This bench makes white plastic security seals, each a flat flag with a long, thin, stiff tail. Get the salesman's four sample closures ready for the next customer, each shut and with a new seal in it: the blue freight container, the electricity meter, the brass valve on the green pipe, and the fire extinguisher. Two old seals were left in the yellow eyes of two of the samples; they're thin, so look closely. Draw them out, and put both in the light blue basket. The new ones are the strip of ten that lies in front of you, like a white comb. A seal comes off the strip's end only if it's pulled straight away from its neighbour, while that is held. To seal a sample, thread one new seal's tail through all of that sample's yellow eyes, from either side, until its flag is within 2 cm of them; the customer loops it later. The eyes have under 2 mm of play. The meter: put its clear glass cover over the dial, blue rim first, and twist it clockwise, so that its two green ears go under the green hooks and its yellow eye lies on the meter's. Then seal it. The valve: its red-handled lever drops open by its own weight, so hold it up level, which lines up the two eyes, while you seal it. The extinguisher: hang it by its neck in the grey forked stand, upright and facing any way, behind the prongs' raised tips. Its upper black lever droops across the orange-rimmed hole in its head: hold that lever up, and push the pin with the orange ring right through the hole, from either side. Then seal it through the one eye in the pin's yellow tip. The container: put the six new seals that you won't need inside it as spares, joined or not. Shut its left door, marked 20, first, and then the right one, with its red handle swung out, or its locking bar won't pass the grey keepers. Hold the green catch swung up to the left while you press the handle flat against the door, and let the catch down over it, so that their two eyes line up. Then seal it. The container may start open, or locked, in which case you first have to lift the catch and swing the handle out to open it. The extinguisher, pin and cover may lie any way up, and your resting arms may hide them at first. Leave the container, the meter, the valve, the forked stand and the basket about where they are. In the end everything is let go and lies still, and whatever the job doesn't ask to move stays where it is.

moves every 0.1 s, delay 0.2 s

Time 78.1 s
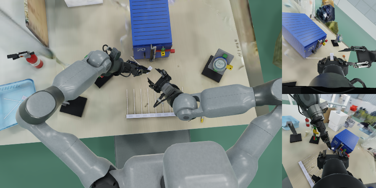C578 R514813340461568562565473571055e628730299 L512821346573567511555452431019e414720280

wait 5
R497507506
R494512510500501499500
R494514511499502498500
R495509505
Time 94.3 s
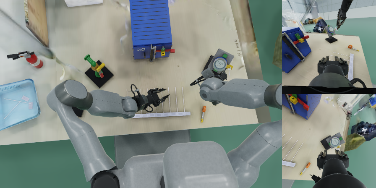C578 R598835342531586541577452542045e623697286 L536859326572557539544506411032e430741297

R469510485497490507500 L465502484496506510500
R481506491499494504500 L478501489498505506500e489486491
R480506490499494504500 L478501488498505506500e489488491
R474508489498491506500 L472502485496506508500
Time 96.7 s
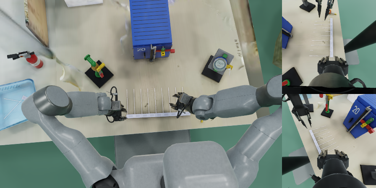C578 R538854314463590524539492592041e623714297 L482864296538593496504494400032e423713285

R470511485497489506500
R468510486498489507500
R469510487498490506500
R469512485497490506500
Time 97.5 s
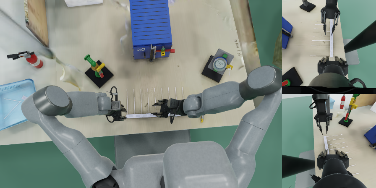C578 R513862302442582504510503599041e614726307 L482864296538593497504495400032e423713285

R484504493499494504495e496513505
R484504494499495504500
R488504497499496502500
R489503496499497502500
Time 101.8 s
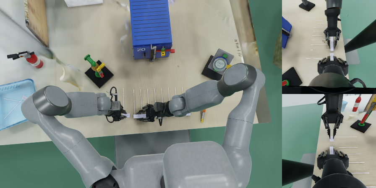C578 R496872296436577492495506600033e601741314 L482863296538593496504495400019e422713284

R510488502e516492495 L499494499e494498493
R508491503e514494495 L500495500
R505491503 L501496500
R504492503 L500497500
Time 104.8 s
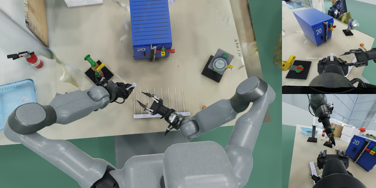C578 R499846321423525559553473580050e618766305 L491845332549578539572488432019e405720271

R498497504502503503506
R498495505503503504506
R498495506504504504500
R498496505503504504500
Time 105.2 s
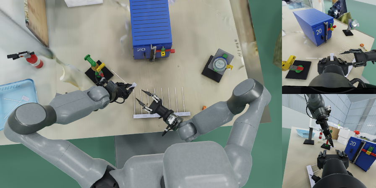C578 R498844323425519563558473577054e617771304 L492845332549578539572488432019e405720271

R497496504503504504500e500517494
R498497504503503503500e502516493
R500500503
R501500502
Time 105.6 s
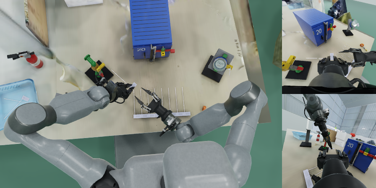C578 R497842324427512567563472573055e616775303 L492845332549578539572488432019e405721271

hold
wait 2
R494501507500501499500
R489503512
R486502512500501499500
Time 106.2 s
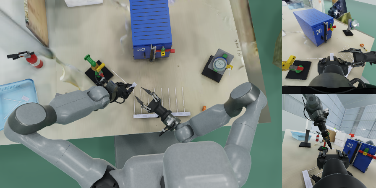C578 R497843326428513568563472572055e615777303 L492845332549578539572488432019e405721271

R491501508
R491500506
R492501507e499503499
R492500507e499503499
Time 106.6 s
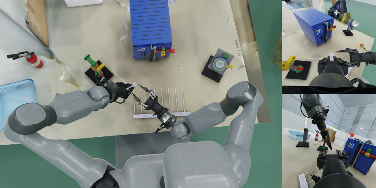C578 R494844329429514569564471571055e613778304 L492845332549578539572488432019e405721271

R496501505
R497502504
R495501504
R494501505
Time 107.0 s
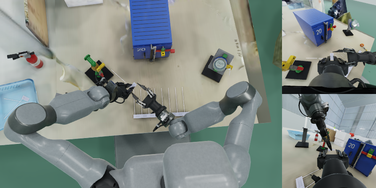C578 R491844331429513569564471571055e612779304 L492845332549578539572488432019e405721271

R494500504
R497500502500500500460
R498500501500500500460
R499500501500500500460
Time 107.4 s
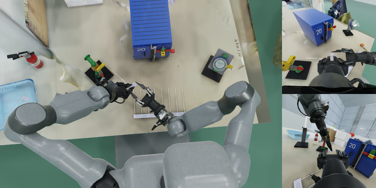C578 R490844333429513569564471571046e611779304 L492845332549578539572488432019e405721271

R499500500500499500464
R499500499500499500464
R499500499500500500464
hold
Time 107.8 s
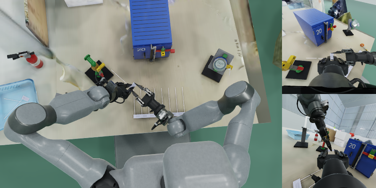C578 R490844333429513569564471571037e611779304 L491845332549578539573488432019e405721271

hold
hold
hold
hold
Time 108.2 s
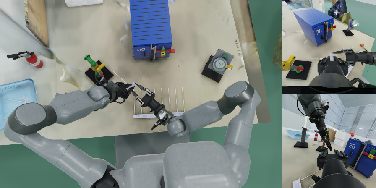C578 R490844333429513569564471571037e610779304 L491845332549578539572488432019e405721271

hold
hold
L500500500500500500516
L500500500500500500516
L500500500500500500513
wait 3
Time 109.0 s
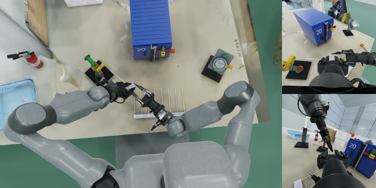C578 R489845332429513569564471571037e610779304 L492845332549578539572488432032e405720269

hold
L492489494
L485478489
L479482492503497503500
L477492497506495506500
R499498500495500506490 L475503500507492508492
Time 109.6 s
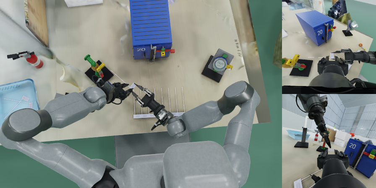C578 R490845333429513569564471571037e611779304 L485839330546578543575493434032e402718263

R497496498491501511490 L473508504509490510492
R498497498489502513490 L476512507510489511489
R497498496488502514490 L479515507509489510493e502516513
R498498497489502513490 L482516510509490510494e506519521
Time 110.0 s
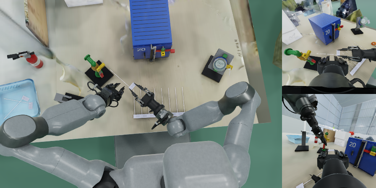C578 R489843332428511569567487573037e612781303 L474841333529577558583510445024e400719262

R497497497489501513490e514519483 L483516513510490511500
R497497497489501514490e518522479 L485517515510490511500
R502498499488503514490 L485518516510490511500
R500499497489503513490 L485517517509490510500
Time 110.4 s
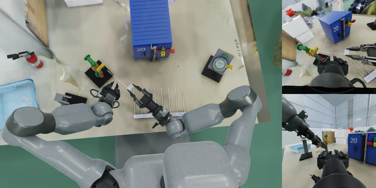C578 R487841331427507568568512572037e615785298 L466847339507570571587531462019e404726271

R498497497491502511490e510519481 L488515515508492509500
R497499496493501508490e512520478 L490511512506494507500
R502501499494502507490 L492510510505495505495
R500500498495501506490 L492507509505495505495
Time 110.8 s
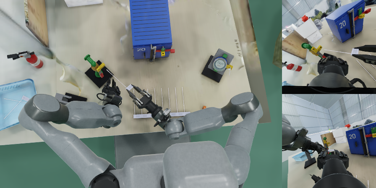C578 R486840330428505569567531568037e619792293 L461852344489561579586546476019e412736283

R499500499495501505490e508514483 L494507508504496504500
R499499499496500504490e510517478 L496506507503497503500
R502501499496501504490 L495505506503497503500
R502501499497501504490 L496504505503497503500
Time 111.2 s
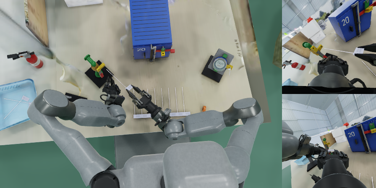C578 R486839330428504569564541565037e622797286 L458855348480555581584552485015e417742288

R499500498498501503490e505512484 L497504504502498502500
R498499498494501507490e506517478 L499502502
R499498497490502512490
R500499498493501508490
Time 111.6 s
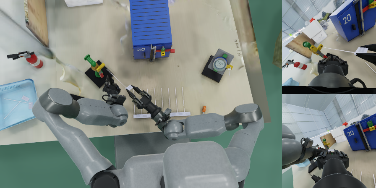C578 R485839329428503570562548562037e623800282 L457856349477553582583554488015e418744289

R499500498498500502490e501505493
Re501504494
hold
hold
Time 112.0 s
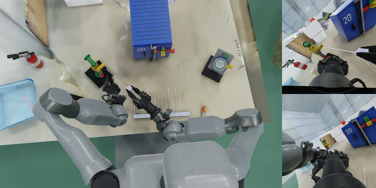C578 R486838329429502570559555558037e624803278 L457856349477553582583554488015e418744289

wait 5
L496506510
L492512520
L490512521
L492510517
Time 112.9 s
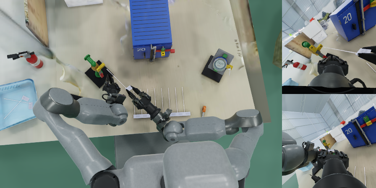C578 R485838329429502570559556558037e624804277 L456858352478553582583554488015e419745290

L494506507
L494502499
L486502486499498500500
L477503478499496500500
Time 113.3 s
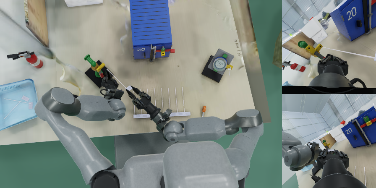C578 R485838329429502570559556558037e624804277 L454861356477552582583555488015e418746289

L474498475500496500500
L475494475500496500500
L477489477499495500500
L479485479499496500500
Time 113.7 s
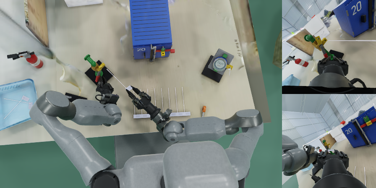C578 R485838329429502570559556558037e624804277 L444860348473552581584555493014e413745285

L482480482500496500500
L482478482500496500500
L487474486500496500500
L488471488500495500500
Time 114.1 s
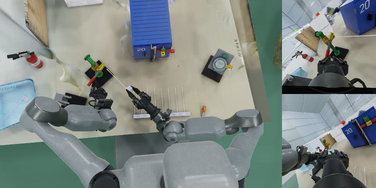C578 R485838329429502570559556558037e624804277 L437853340468553579584554498014e407740279

L494482494
L498494497e494498492
L499500498e496502495
hold
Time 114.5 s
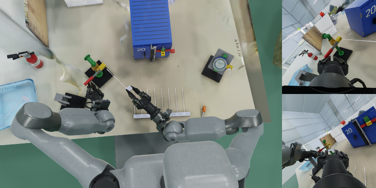C578 R485838329429502570559556558037e624804277 L434846338465552577584555501014e404735274

hold
hold
R500500501500500500504
R499500502
R498500503e501510486
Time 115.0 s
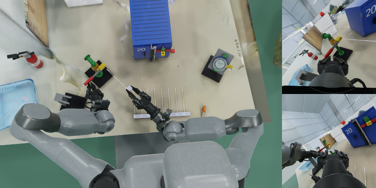C578 R485838329429502570559556559037e624804276 L434846337464553577584554502014e403736273

R496500505e501514481
R500501504
R501502502
hold
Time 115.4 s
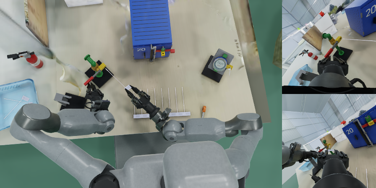C578 R484838330429502570559556559037e625807273 L434846337464553577584554501014e403736273

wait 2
R499500502
R497500503
R497500503e499510486
R498499503e500512481
R501501502
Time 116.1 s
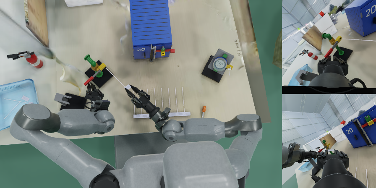C578 R483838331428502570559555559037e624808271 L434846337464553577584554501014e403736273

R500502501
R498501501
R498500502e499509486
R498500502e499511483
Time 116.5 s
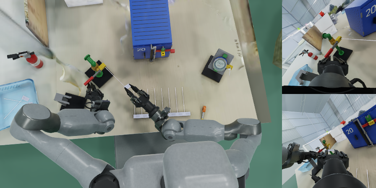C578 R483838331429502570559556558037e624811267 L434846337464553577584554501014e403736273

R499500502
R499500503
R498500503
R498500503e498505492
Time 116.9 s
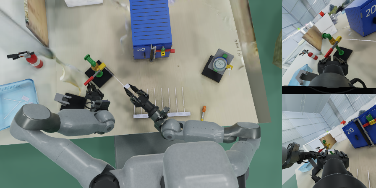C578 R483838332429502570559556559037e624813263 L434846337465553577584554501014e403736273

R499500502e498505492
hold
hold
hold
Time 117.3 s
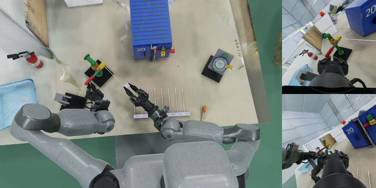C578 R482838332429502570559556558037e624814262 L434846337465553577584554501014e403736273

hold
R503499497
R506499494
R508500493
R508502493e506502486
R506502494e505504484
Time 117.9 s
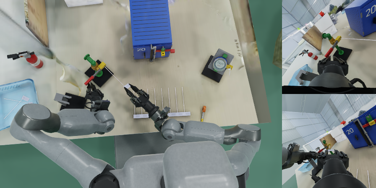C578 R484838331429501570559556559037e625814260 L434846337465553577584554501014e403736273

R502502500
R499501504
R497500506
R496500507
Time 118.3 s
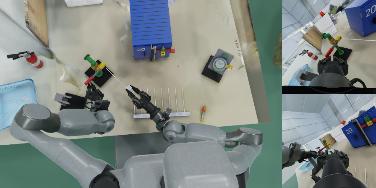C578 R485838330429502570559556559037e626815257 L434846337465553577584554501014e403736273

R497500505e496504496
R499499502e498503494
hold
hold
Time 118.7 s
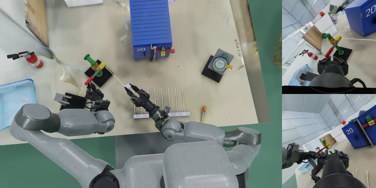C578 R484838332429502570559555558037e624816257 L434846337465553577584554501014e403736273

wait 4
R500501501
R499501503
R499501503
R499500503
R499500502
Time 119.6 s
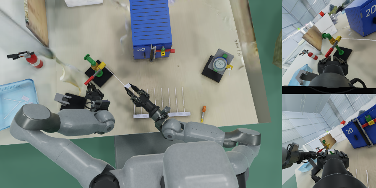C578 R483838332429502570559556558037e624816256 L434846337465553577584554501014e403736273

R498500502e497504493
R498500503e497505493
R499501502
R499501502
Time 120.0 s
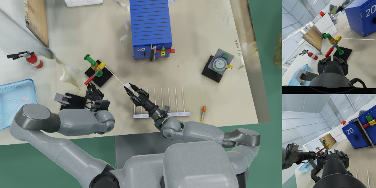C578 R483838333429502570559555559037e623817255 L434846337465553577584554501014e403736273

R498501502
R499501502
hold
hold
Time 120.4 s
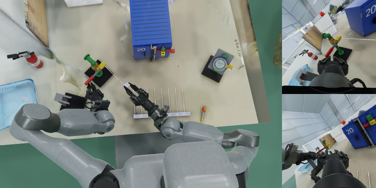C578 R482838333429502570559556558037e623818255 L434846337465553577584554501014e403736273

hold
R498500502
R497500503
R497500503
R497500503
R497500503
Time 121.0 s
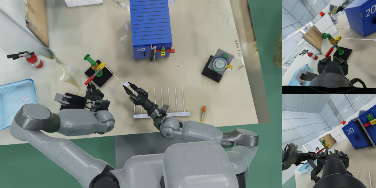C578 R482838334429502570559556559037e622818255 L434846337465553577584554501014e403736273

R497500503
R498500502
hold
hold
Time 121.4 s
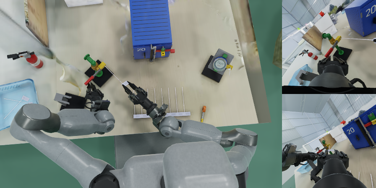C578 R481838335429502570559556558037e621818256 L434846337465553577584554501014e403736273

hold
R498500504500499500500
R496500508500498500500
R495500510500497500500
R495500510
R490500513
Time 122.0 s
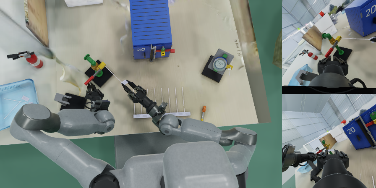C578 R479838338427502568557556560037e620818258 L434846337465553577584554501014e403736273

R485500515
R481500518
R479500520
R478499520
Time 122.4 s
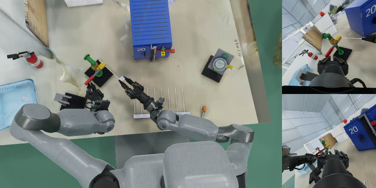C578 R474838343427502568557556560037e615819262 L434846337465553577584554501014e403736273

R478499520
R487499512
R488499511e489499511
R488500512
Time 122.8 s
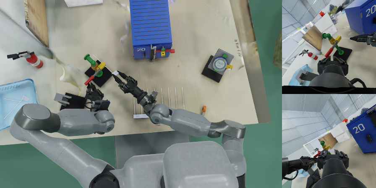C578 R466838350427502568557556560037e606821267 L434846337465553577584554501014e403736273

R487500512
R492500507
R493500506
R493500506
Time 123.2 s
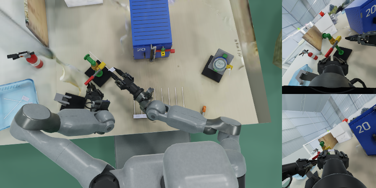C578 R463838354427502568557556560037e603820269 L434846337465553577584554501014e403736273

R493500506
R494500505
R494500505
R494500505
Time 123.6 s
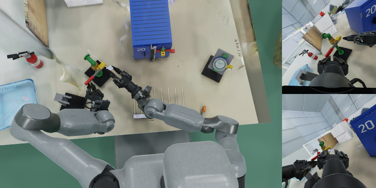C578 R460838356427502568557556560037e600821271 L434846337465553577584554501014e403736273

R495500505
R497500503e499497506
Re501497505
hold
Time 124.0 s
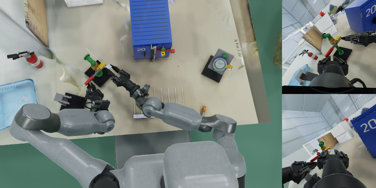C578 R458838358427502568557556560037e598820272 L434846337465553577584554501014e403736273

hold
hold
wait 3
R500500500500499500514
R500500500500499500509
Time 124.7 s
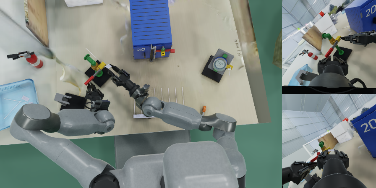C578 R458838358427502568557556560037e598820273 L434846337465553577584554501014e403736273

R500500500500500500506
hold
hold
hold
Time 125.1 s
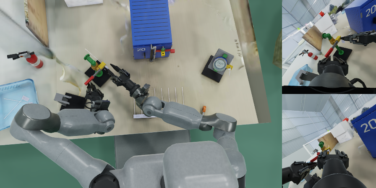C578 R458838358427502568557556560045e599820273 L434846337465553577584554501014e403736273

R510500489 L503504502500501500500
R522499480 L506509504
R524502479499500499500 L508509504500502500500
R526505482497501497500 L509496492500501499500
